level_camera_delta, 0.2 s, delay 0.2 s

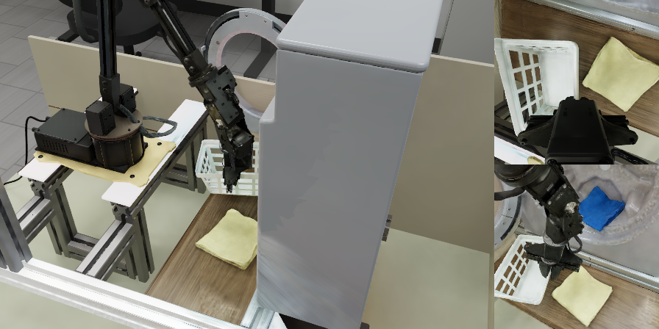R -25 611 689, 2 97 22, -8 22 -97, 7. Camera 705, 0 64 77, 100 0 0

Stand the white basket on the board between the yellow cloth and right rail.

R498499497500501500493
